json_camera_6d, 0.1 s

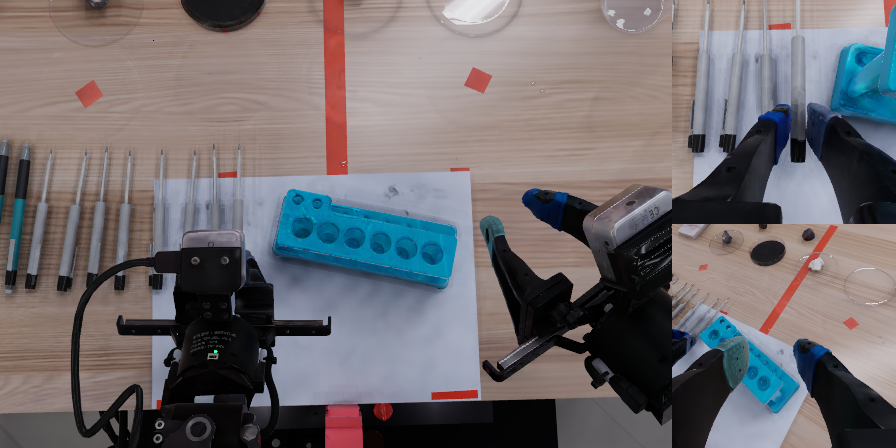R 117 -8 502, -53 -63 57, 84 -50 22, 29. L -87 30 657, 0 -60 80, 100 0 0, 9. Camera 698, 0 -13 -99
{"right": {"position": [0.117, -0.008, 0.502], "rotation": [-0.143, -0.590, -0.795, 0.838, -0.499, 0.220], "gripper": 0.029}, "left": {"position": [-0.087, 0.030, 0.657], "rotation": [0.007, -0.801, -0.599, 1.000, 0.005, 0.005], "gripper": 0.009}}

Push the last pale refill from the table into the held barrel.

{"right": {"position": [0.125, -0.006, 0.503], "rotation": [-0.217, -0.539, -0.814, 0.827, -0.545, 0.140], "gripper": 0.030}, "left": {"position": [-0.087, 0.029, 0.657], "rotation": [0.008, -0.801, -0.599, 1.000, 0.005, 0.007], "gripper": 0.000}}
